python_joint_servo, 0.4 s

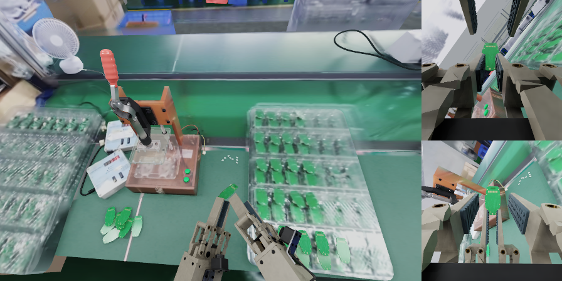R joints 123 -100 27 105 -17 -74 -78, 461 -77 167, 81 45 -37, -5 -57 -82, 38. L joints -89 -116 164 -57 111 62 -50, 463 -36 140, 95 -29 13, -7 -60 -80, 13. Camera 362 -42 561, 54 8 -84, 6 -100 -5
right.servo_j([2.138, -1.740, 0.480, 1.835, -0.303, -1.285, -1.356])
right.gripper.move(0.038)
left.servo_j([-1.557, -2.020, 2.861, -0.989, 1.936, 1.080, -0.879])
left.gripper.move(0.013)

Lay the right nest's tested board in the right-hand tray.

right.servo_j([2.138, -1.740, 0.480, 1.835, -0.303, -1.285, -1.355])
right.gripper.move(0.039)
left.servo_j([-1.537, -2.036, 2.799, -0.975, 2.038, 1.023, -0.881])
left.gripper.move(0.000)
